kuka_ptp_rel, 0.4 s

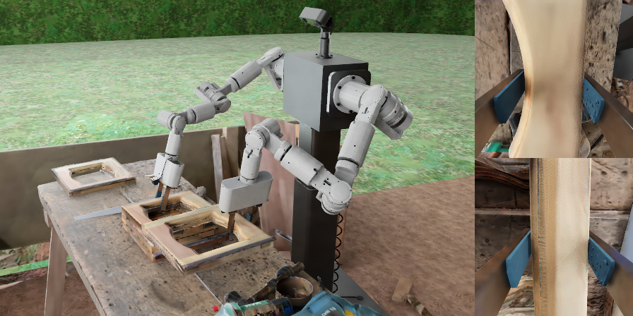R joints -29 101 55 -29 22 70 15, 606 -110 71, 29 8 -95, 20 -98 -2, 48. L joints -128 -67 128 -106 -54 105 28, 447 329 164, 5 -27 -96, -98 -19 1, 55. Camera 944 1679 913, -32 -88 -34, -94 34 0

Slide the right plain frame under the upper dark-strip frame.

R: PTP_REL {A1 0.18, A2 -0.08, A3 -1.24, A4 -0.82, A5 0.79, A6 -0.07, A7 1.05}
R: GRIP(71.3)
L: GRIP(14.0)
